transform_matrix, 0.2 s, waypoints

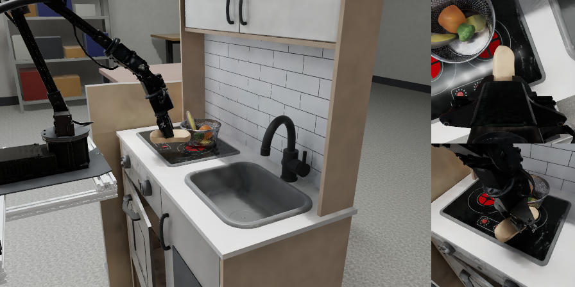R 227 -41 65, 33 -14 -93, -39 -92 0, 27. Camera -92 -830 341, 47 81 -35, 87 -50 0
matrix: 0.861 -0.388 0.328 0.227 -0.363 -0.922 -0.136 -0.041 0.355 -0.002 -0.935 0.065; gripper: 0.027

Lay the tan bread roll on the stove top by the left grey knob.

matrix: 0.874 -0.365 0.321 0.216 -0.343 -0.931 -0.124 0.023 0.344 -0.002 -0.939 0.062; gripper: 0.000
